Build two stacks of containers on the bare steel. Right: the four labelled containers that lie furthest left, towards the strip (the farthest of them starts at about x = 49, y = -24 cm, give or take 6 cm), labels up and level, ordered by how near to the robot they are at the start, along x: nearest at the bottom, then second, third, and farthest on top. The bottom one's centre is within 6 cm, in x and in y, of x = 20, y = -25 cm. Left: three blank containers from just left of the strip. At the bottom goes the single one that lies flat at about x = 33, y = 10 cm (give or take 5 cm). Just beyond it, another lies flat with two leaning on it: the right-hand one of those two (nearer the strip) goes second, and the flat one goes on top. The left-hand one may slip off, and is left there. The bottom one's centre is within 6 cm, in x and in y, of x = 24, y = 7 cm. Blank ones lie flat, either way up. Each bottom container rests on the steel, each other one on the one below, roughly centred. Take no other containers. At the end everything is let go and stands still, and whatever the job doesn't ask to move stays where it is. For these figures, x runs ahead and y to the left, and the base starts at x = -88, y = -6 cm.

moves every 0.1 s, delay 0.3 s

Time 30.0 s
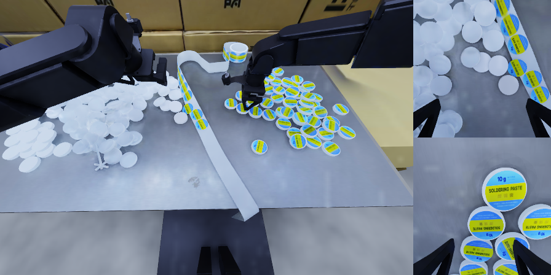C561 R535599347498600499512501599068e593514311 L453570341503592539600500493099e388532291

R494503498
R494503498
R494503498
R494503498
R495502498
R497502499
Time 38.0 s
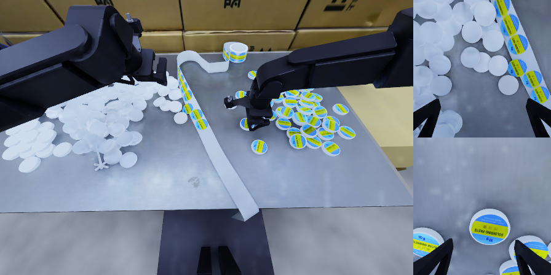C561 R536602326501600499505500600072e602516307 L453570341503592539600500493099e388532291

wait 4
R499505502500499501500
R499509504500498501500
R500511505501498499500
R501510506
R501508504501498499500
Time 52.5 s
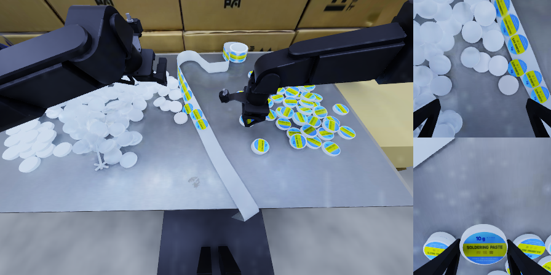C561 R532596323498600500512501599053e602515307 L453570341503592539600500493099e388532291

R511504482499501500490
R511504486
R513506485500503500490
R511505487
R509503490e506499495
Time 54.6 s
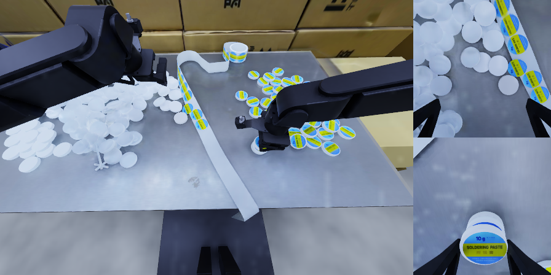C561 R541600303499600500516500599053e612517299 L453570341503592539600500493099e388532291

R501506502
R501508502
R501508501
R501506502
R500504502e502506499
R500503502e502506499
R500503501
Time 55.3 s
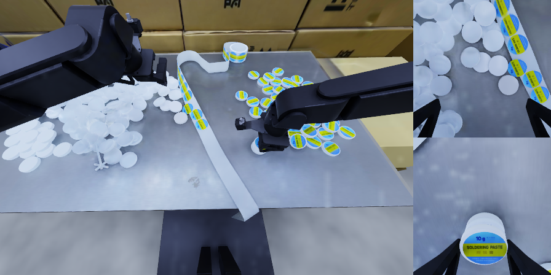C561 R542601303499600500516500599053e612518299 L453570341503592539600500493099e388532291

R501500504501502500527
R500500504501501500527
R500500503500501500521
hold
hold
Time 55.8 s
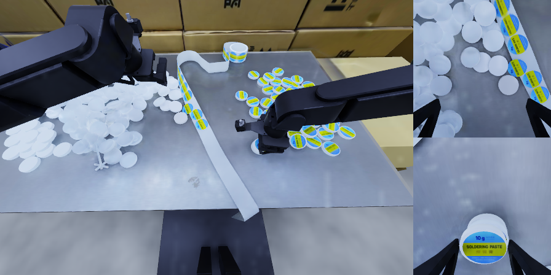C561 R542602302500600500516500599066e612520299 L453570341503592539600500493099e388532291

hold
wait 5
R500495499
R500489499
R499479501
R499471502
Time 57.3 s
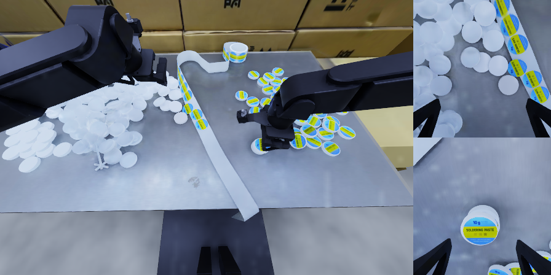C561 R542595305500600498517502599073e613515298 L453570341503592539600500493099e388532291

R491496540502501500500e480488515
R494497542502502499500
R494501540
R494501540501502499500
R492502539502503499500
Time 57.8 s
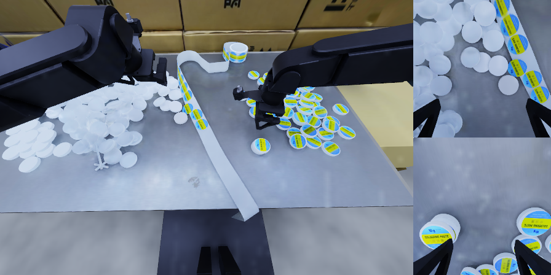C561 R540593323498600499521501598072e609512302 L453570341503592539600500493099e388532291

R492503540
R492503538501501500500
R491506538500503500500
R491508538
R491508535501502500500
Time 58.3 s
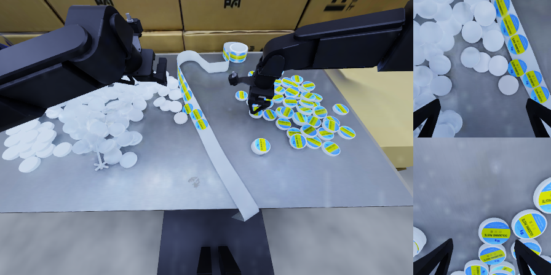C561 R539595341500600500524500597072e601512307 L453570341503592539600500493099e388532291

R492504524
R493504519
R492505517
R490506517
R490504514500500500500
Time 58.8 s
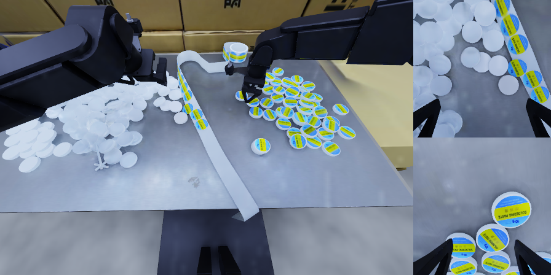C561 R538598356500600500528500596072e592514312 L453570341503592539600500493099e388532291

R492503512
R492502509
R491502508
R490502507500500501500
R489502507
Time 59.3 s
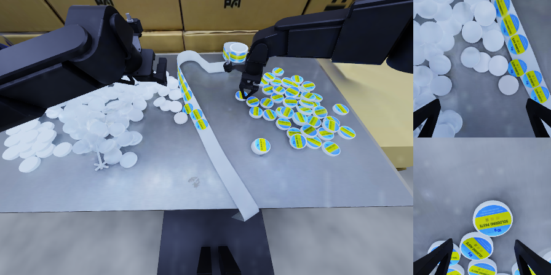C561 R538600363500600500529500596072e586516315 L453570341503592539600500493099e388532291

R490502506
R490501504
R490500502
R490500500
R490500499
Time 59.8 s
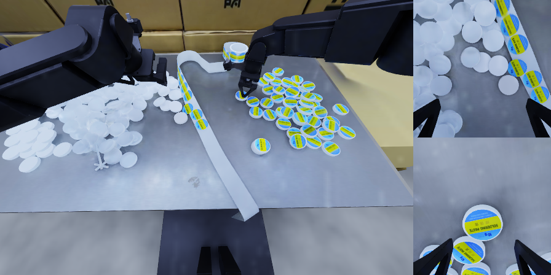C561 R538601366500600500531500595072e584517316 L453570341503592539600500493099e388532291

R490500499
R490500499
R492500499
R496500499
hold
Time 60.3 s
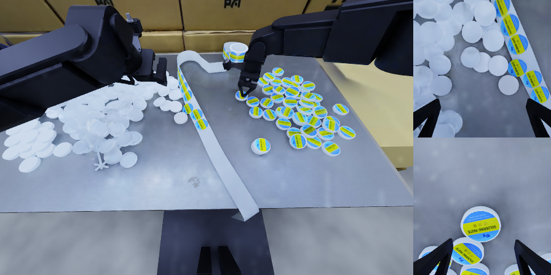C561 R537601367500600500531500595072e583517316 L453570341503592539600500493099e388532291

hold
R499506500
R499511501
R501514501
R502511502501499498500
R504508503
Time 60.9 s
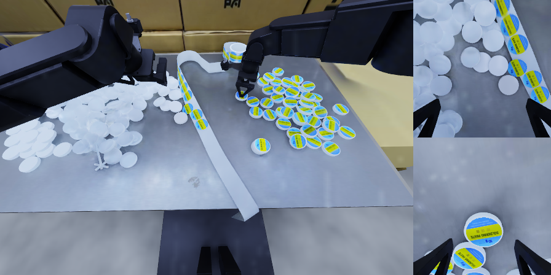C561 R535602366498600500530501595072e582518316 L453570341503592539600500493099e388532291

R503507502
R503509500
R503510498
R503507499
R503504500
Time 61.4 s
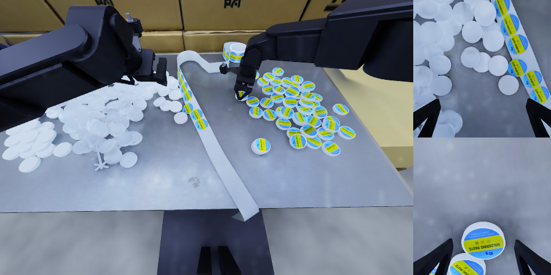C561 R534606367497600500529501596072e581520317 L453570341503592539600500493099e388532291

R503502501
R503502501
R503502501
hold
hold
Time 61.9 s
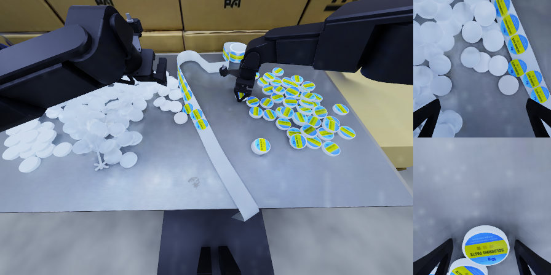C561 R534608366498600500529501596072e581522317 L453570341503592539600500493099e388532291

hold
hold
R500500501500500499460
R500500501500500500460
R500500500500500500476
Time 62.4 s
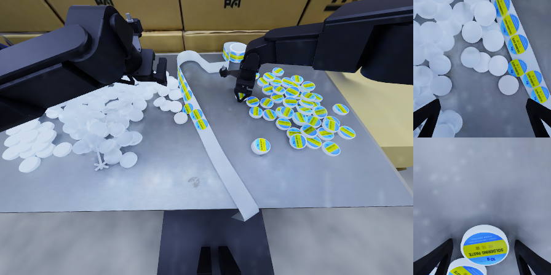C561 R535608366499600500529500596072e580522317 L453570341503592539600500493099e388532291

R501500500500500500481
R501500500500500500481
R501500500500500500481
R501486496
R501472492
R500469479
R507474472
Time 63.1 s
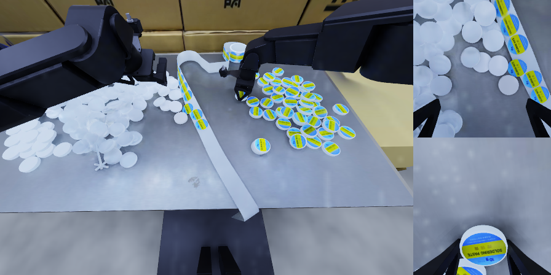C561 R535608366500600500529500596052e581521317 L453570341503592539600500493099e388532291

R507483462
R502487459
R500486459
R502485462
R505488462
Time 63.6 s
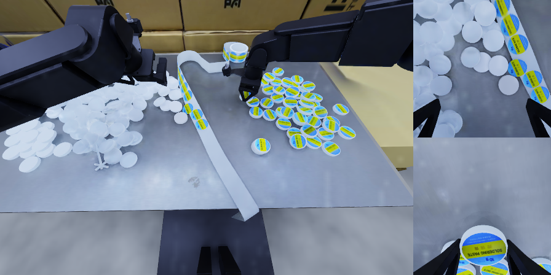C561 R537600357501600501530499595052e590515313 L453570341503592539600500493099e388532291

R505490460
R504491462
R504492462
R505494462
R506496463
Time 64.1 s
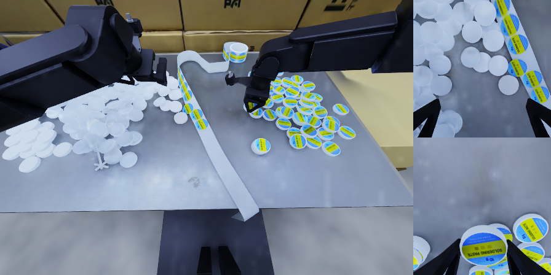C561 R537595338500600500529500596052e601512307 L453570341503592539600500493099e388532291

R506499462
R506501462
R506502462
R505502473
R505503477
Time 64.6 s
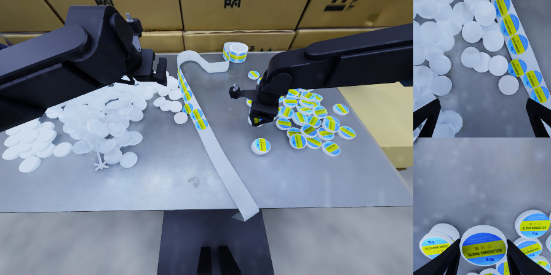C561 R538594322499600502529498596052e607512303 L453570341503592539600500493099e388532291

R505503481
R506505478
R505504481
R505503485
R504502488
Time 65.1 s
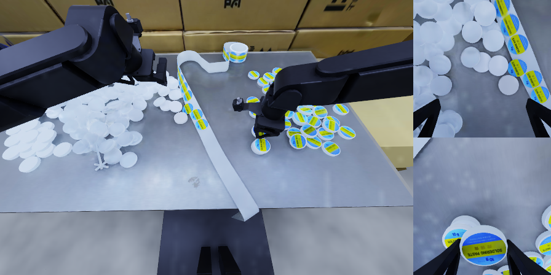C561 R540595311499600502528499596052e610514301 L453570341503592539600500493099e388532291

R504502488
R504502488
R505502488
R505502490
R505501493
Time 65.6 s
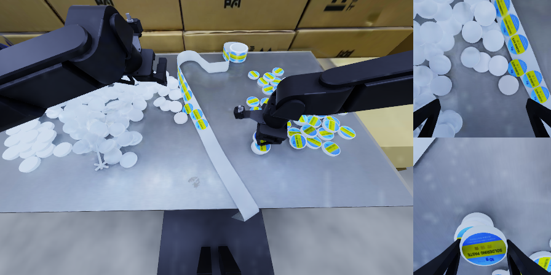C561 R540597306499600501528499596052e611515300 L453570341503592539600500493099e388532291

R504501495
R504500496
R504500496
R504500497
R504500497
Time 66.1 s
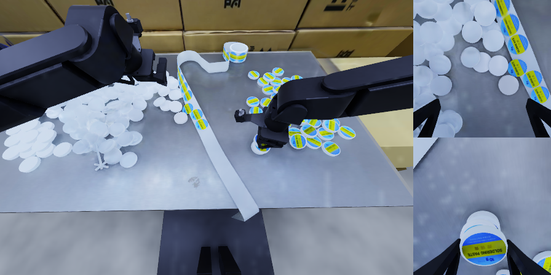C561 R540597304499600501528499596052e612516300 L453570341503592539600500493099e388532291

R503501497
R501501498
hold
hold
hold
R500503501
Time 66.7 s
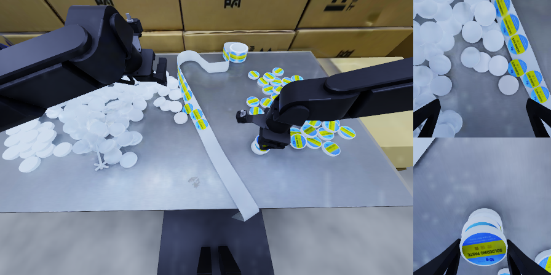C561 R541597303499600501528500596052e613516299 L453570341503592539600500493099e388532291

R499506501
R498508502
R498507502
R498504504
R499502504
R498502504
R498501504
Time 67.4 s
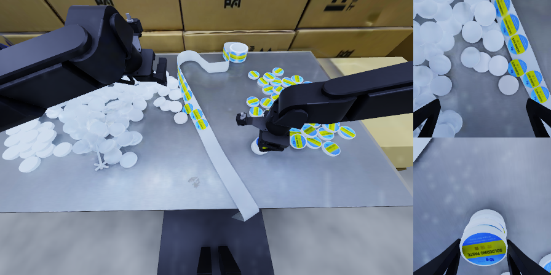C561 R541599302499600500528500596052e613517299 L453570341503592539600500493099e388532291

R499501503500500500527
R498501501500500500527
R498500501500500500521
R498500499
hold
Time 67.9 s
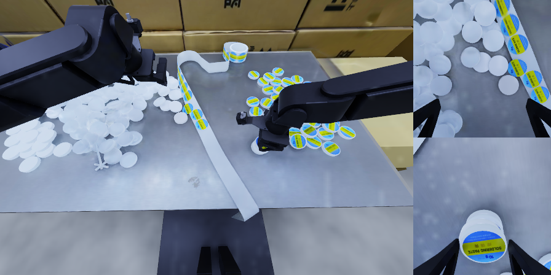C561 R542600303499600500530500596066e613517299 L453570341503592539600500493099e388532291

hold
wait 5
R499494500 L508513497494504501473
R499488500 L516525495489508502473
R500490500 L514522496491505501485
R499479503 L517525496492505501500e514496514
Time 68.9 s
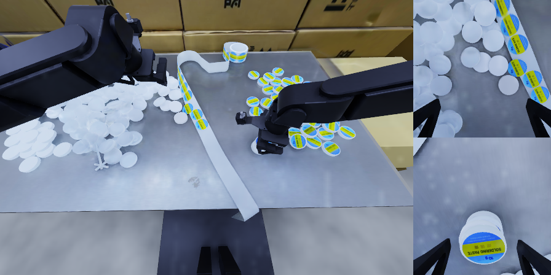C561 R542600303499600500529500596077e612517299 L453570341503593538600500491093e389532291

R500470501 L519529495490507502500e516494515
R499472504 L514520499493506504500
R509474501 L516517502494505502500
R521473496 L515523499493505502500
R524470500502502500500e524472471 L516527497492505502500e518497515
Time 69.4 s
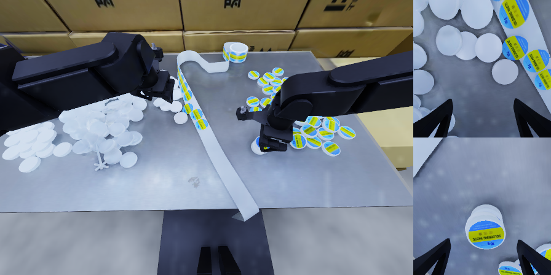C561 R541593303500600499529501596077e613513298 L460584337503598520598501480070e393533295

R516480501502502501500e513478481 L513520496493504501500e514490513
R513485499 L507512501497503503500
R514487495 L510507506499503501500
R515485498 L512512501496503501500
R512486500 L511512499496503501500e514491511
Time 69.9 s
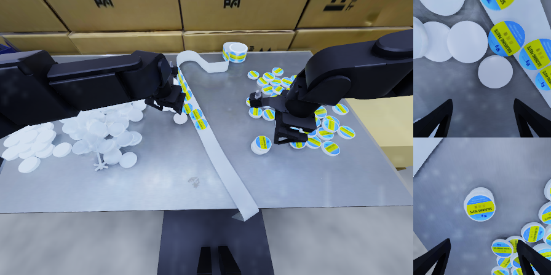C561 R546582303500600501527500596077e619504291 L464594335502600508596500473070e398533300

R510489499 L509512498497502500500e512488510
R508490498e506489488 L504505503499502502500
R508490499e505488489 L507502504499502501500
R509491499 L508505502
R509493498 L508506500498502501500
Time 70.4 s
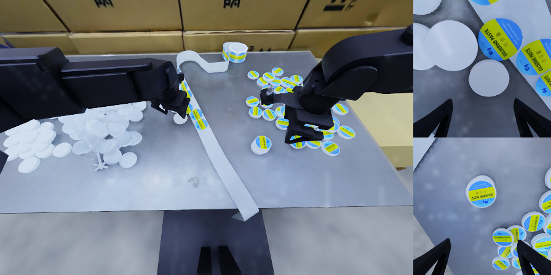C561 R551578302500600499528501596077e623501286 L467600335501600503595500470070e402532303

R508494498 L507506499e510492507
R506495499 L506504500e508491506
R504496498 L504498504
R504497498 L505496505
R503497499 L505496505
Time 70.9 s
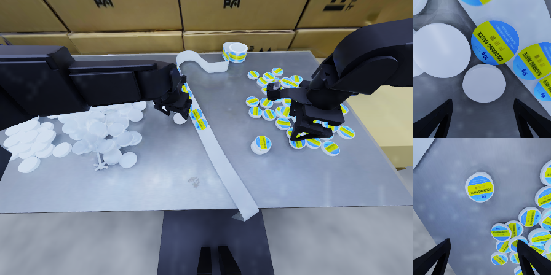C561 R553575302500600500527500596077e624498283 L469603334501600499595499469070e404531304

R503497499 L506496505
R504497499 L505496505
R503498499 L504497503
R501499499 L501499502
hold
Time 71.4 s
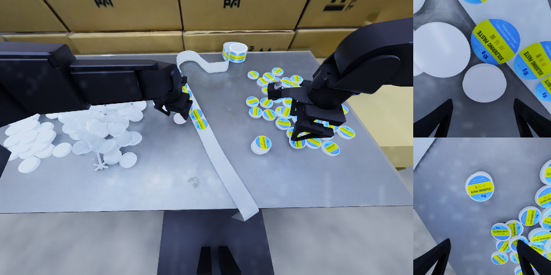C561 R553574302499600500528500596077e624498283 L469602334500600499595499468070e405530305

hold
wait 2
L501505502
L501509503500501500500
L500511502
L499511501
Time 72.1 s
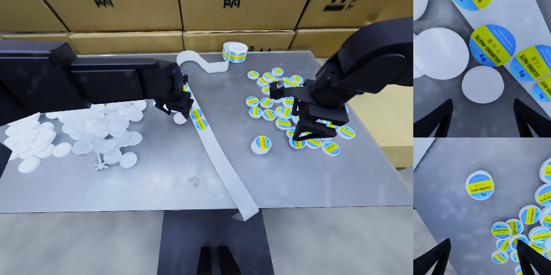C561 R553574302499600500528500596077e625498282 L470602335500600500595500468070e406529305

L498511499
L499513495
L499513494e502502501
L499515492e502503501
L499510492497500500500
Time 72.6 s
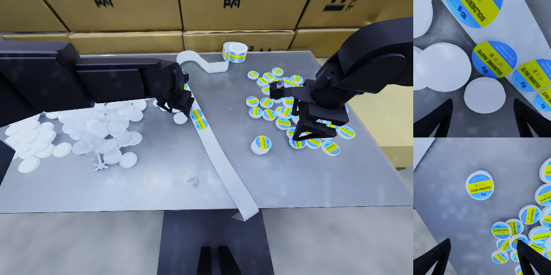C561 R553574302499600500528500596077e625498282 L470603338501600502594500467070e407530306

L500506495
L499504496
L499505496
L499505496
L499505496
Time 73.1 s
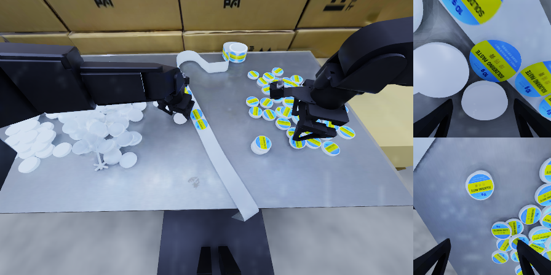C561 R553574302499600500528500596077e625498282 L470606338501600503594500467070e407530306

L499505495
L499503497
L499501499
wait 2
L499501500500500500462
L499501500500500500462
L499500500500500500475
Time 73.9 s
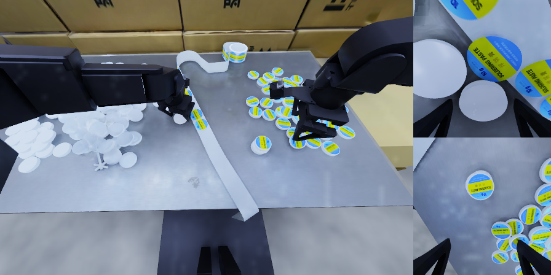C561 R553574302499600500528500596077e625498282 L470607337501600501594499467070e407531306

L499500500500500500480
L499500500500500500480
L499500500500500500480
L500486496
L500473492
L497471480501505500490
L493473474502509499490
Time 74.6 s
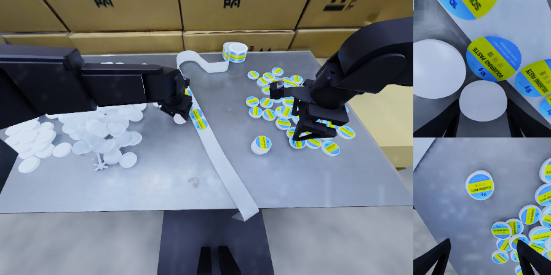C561 R553574302499600500528500596077e625498282 L470607336501600501594500467052e407530306

L491482472501509500490
L490493470501509500490
L491498467502511500490
L491500471501509500490
L492506475500508500490
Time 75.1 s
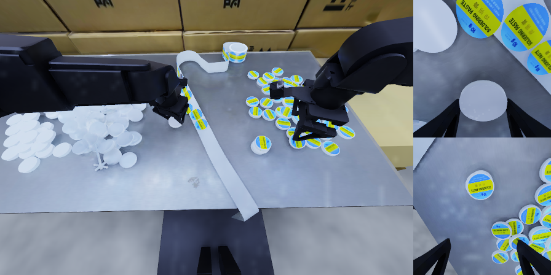C561 R553574302499600500528500596077e625498282 L468599326501600499591499460052e401526303

L494509481501506500490e494500496
L492511480500505501490e495501496
L493509481500505501490
L495507486500504500490
L495506487
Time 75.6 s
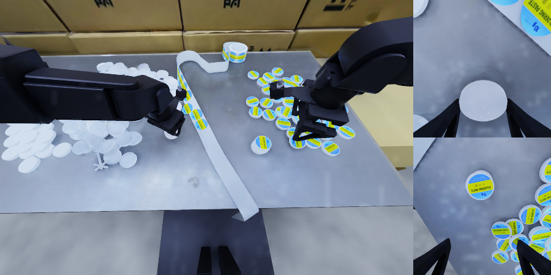C561 R553574302499600500528500596077e625498282 L465601315501600501586500448052e397525300

L496504491500502500490
L497502493
L497504496
L497506498
L497508497
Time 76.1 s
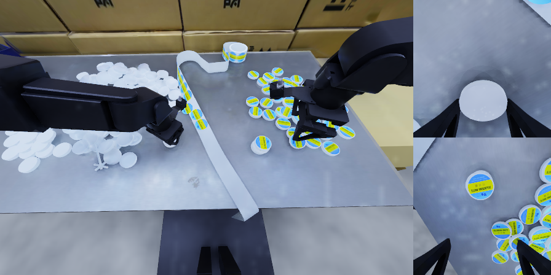C561 R553574302499600500528500596077e625498282 L464604310501600500583499444052e396527299

L497507499
L497504499
L497502500
L497501501
L497501501
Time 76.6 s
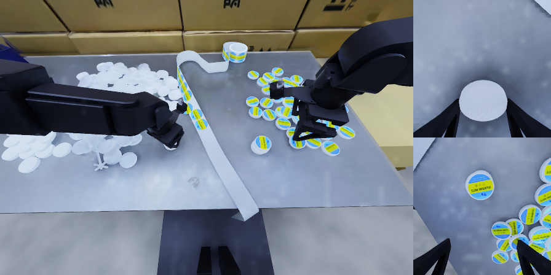C561 R553574302499600500528500596077e625498282 L464607308502600499582498443052e396528299

L497500501501500501526
L498500500501500501526
L499500501501500500521
hold
hold
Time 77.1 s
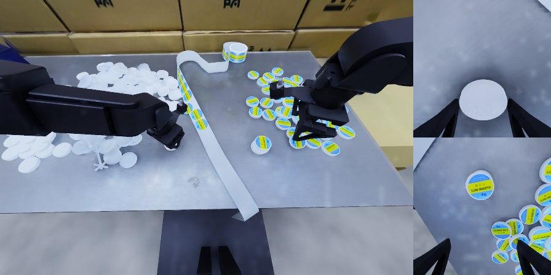C561 R553574302499600500528500596077e625498282 L464607308501600500582499443065e396528299

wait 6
L500494500
L500488500
L500480500
L502471502
L504475517502503501496
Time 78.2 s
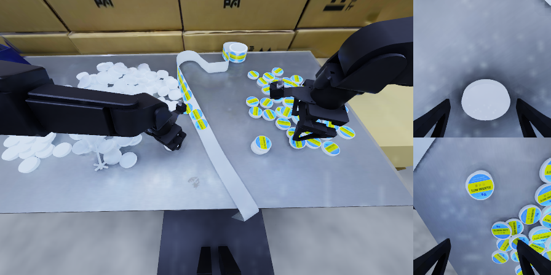C561 R553574302499600500528500596077e625498282 L463607308500600500583500444076e396528298

L504483530502506503500
L503488539502505505500
L505492543503505506500
L507495542502506506500
L505497539502505506500
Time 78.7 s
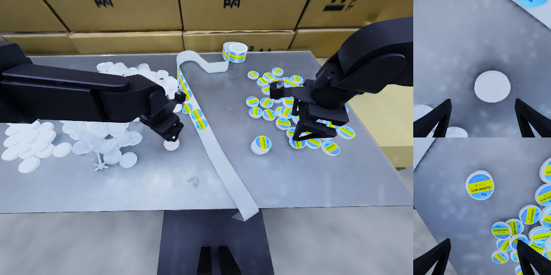C561 R553574302499600500528500596077e625498282 L463597314498600500579502439073e396520299

L505499542503505506500e527483516
L505501541502506506500e529483517
L505501538502505506500
L504500526502502504500
L503502520501502503500
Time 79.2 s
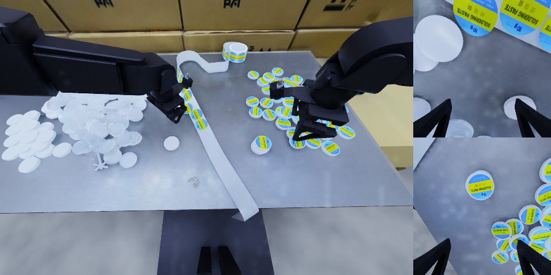C561 R553574302499600500528500596077e625498282 L463596332489599502571510431073e404514304

L505503519501504503500
L506503521502503504500
L507502517502503503500e519495509
L506502513501503502500e517495507
L505499512501502503500
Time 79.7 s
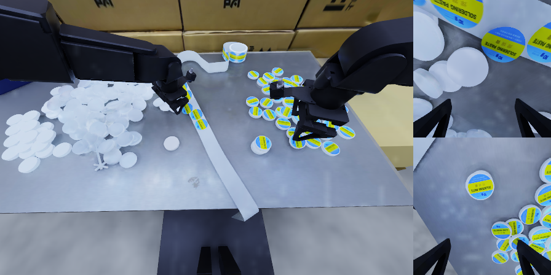C561 R553574302499600500528500596077e625498282 L463598343484599504567514427073e411512308

L506499511
L507500510501502502500
L507500510501503502500
L507500509501503501500
L507500506
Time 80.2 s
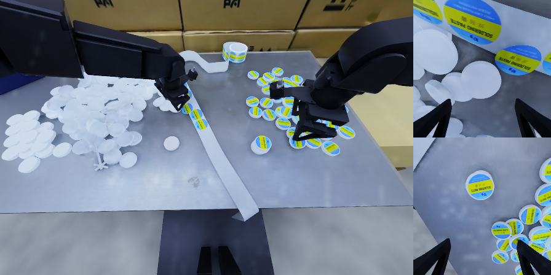C561 R553574302499600500528500596077e625498282 L463599348481598505565517426073e415512310

L506499504
L506499502
L507499502
L507499501
L507499501
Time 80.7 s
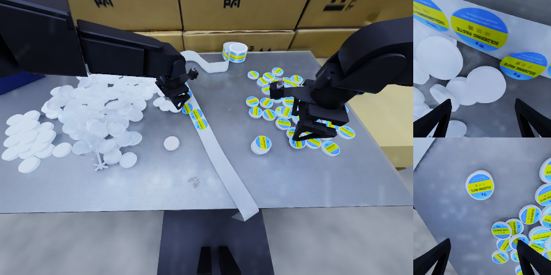C561 R553574302499600500528500596077e625498282 L463600350480598505564517425073e416512311

L505499501
L502499502
L500499502
hold
hold
hold
